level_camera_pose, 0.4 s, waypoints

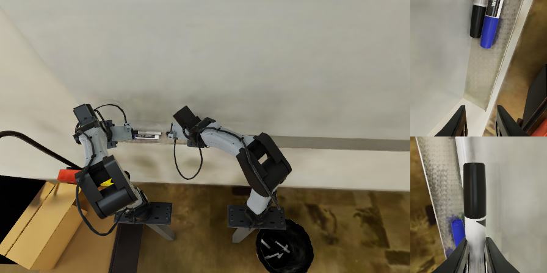R -47 884 482, -7 86 50, 11 -49 86, 16. L -379 866 465, -9 88 46, 16 47 -87, 28. Camera 965, -1 88 47, 100 1 0
R488721371493586550511451586016 L405716366491588546516547413028

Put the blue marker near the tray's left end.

R465721372489588546507455589011 L386707364483586548528551419027
